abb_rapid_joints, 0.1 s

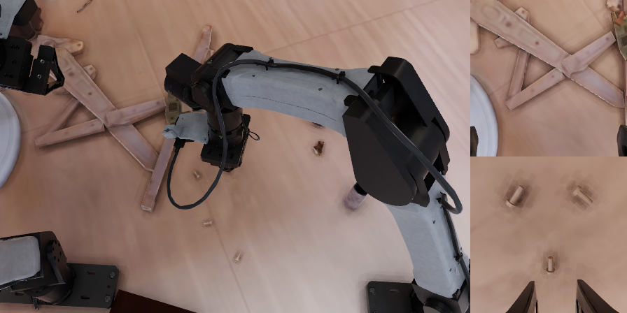R joints 56 127 102 -66 0 -24, 237 37 43, -1 -2 -100, 98 -17 -1, 29. L joints 13 70 75 -71 10 20, 266 342 236, 44 -7 -89, -16 -99 0, 97. Camera -115 6 709, 48 2 -88, 6 -100 0
T_ROB_R: MoveAbsJ [55.6,126.8,101.9,-66.4,-0.1,-24.4], vmax, fine, tool0;
T_ROB_R: g_MoveTo 28.7;
T_ROB_L: MoveAbsJ [12.5,69.6,75.0,-70.6,9.6,19.7], vmax, fine, tool0;
T_ROB_L: g_MoveTo 97.0;

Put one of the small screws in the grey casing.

T_ROB_R: g_MoveTo 27.9;
T_ROB_L: MoveAbsJ [12.8,68.7,76.3,-70.6,11.1,20.4], vmax, fine, tool0;
T_ROB_L: g_MoveTo 98.2;
